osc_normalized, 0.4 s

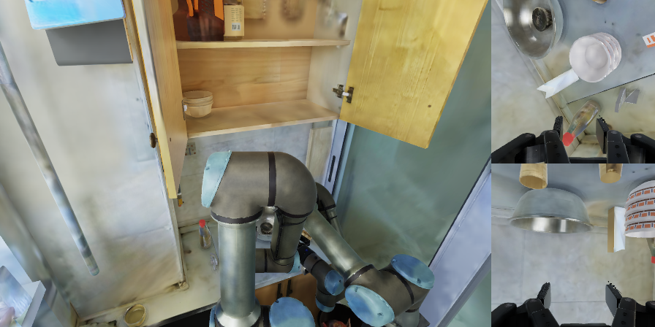R 428 -21 206, 98 16 -12, -16 99 -5, 66. L 478 232 278, 68 -3 -73, -61 52 -60, 42. Camera -269 436 1055, 82 -31 -49, -35 -94 0

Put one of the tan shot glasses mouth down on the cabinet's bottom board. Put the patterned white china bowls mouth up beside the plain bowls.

[-0.007, 0.045, -0.143, -0.004, 0.085, 0.040, -0.50, -0.019, -0.051, -0.128, -0.064, 0.109, 0.038, 0.05]
